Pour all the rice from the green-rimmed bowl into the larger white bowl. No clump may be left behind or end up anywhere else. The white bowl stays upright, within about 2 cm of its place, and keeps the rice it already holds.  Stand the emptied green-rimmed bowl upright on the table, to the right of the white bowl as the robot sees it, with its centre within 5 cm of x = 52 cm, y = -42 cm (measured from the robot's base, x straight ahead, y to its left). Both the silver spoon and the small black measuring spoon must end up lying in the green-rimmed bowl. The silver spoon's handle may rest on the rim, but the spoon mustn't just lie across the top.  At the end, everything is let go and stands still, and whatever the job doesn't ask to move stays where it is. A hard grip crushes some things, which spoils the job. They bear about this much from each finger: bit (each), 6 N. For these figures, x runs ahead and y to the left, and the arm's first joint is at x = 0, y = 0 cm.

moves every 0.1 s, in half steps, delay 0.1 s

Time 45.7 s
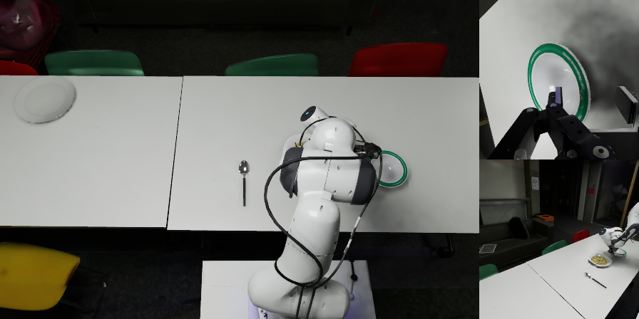C563 R623819407568570479432571515060e557691338

R454448317502486566500
R448464318505486562500
R447476322506486561500
R449488326507486556500
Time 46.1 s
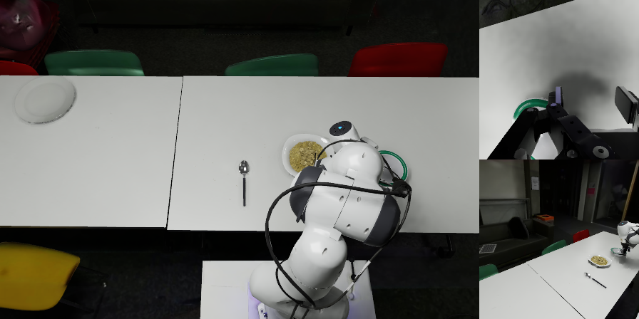C563 R619812378540590482410542511060e559673312

R453496331507486552500
R457506337508488550500
R459512341510488549500
R462518347509488546500
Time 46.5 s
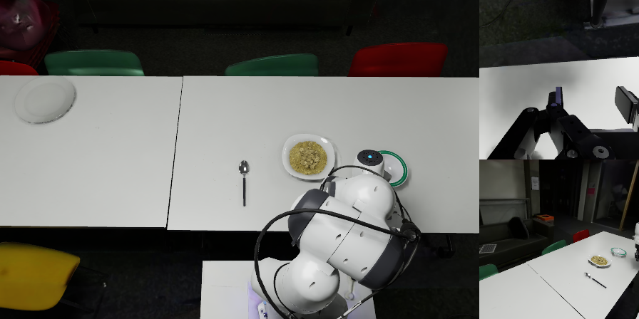C563 R613814351515598484402516507060e556668294

R467522354510488544500
R470522373512490538500
R476520389510490534500
R480512417509492526500
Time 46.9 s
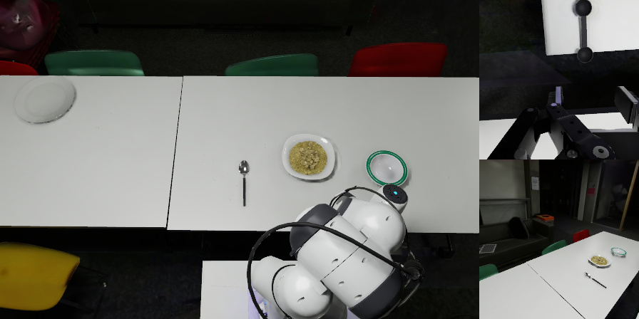C563 R608818328494599486400495504060e555666285

R485508438507494522500
R492502460506496516500
R497498473505496513500
R499494487506498509500
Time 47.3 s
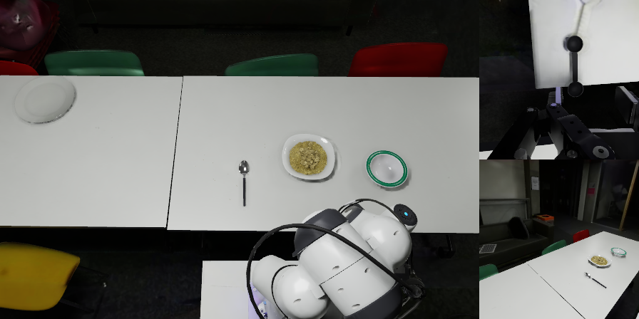C563 R605821318486598488401486501060e555666282

R502492494504498508500
R503492500505500506500
R504492501505500506500
R504492501505500506500
